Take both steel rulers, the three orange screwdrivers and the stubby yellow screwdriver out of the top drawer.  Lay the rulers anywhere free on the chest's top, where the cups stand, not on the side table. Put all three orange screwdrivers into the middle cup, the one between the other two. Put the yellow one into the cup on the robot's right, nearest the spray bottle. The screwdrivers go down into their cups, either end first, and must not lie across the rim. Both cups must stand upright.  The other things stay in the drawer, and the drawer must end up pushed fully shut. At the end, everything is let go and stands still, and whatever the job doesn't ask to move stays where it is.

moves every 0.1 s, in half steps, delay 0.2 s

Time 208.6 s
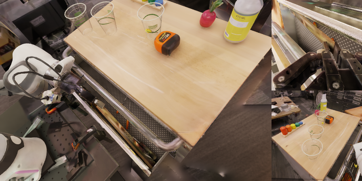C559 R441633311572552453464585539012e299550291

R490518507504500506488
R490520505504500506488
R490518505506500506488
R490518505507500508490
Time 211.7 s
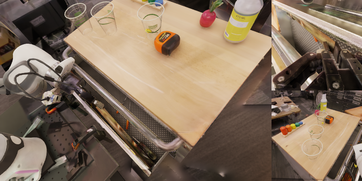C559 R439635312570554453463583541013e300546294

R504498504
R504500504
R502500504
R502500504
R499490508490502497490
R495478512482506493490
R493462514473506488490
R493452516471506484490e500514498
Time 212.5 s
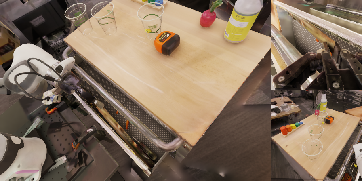C559 R439634312570553452464584540013e300547294

R493436514473502478488e495508488
R493426512474500474490
R495426510482494477492
R494430506489488479493
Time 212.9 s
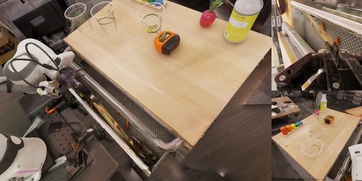C559 R438627314572541444470591529008e299549292

R498424504493486484494e485470451
R502412498497486488495e487454449
R504392494497490492500
R501380488500494498500
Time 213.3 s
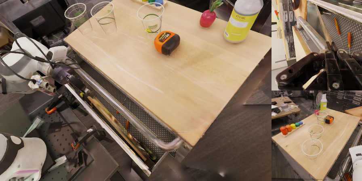C559 R437616316578531446478595523003e297549285

R499410482
R495448478494498506497
R496480476492500507497
R499494478490500505497
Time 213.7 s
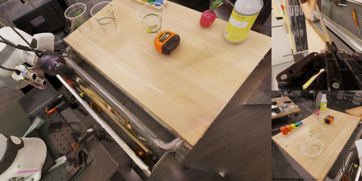C559 R438603318581530449481595525003e296546279

R501496482490500503497
R501494482490500503497
R499498484492500505497
R499502490
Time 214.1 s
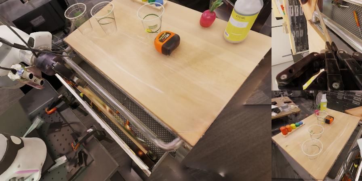C559 R438601317580530449480595524003e296544278

R500502496
hold
R502500504
R504500506
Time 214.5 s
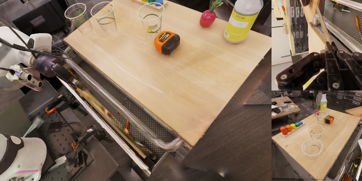C559 R437601314580530447479595521003e296541278

R504500506
R506500504
R506500504
R504500504
R504500502
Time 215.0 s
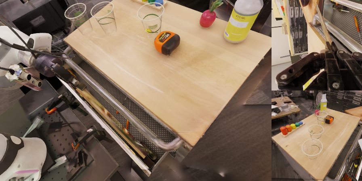C559 R437601314579530447478595521003e296540278

hold
hold
hold
hold
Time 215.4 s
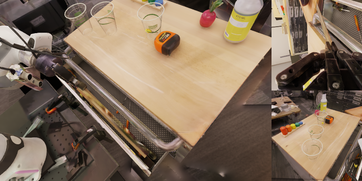C559 R437601315580530448478595522003e296540279

R524464496504496500497
R548426491506494502497
R572398495508492503497
R586388498508492503497
R585416521508494503497
R585444541504498504497
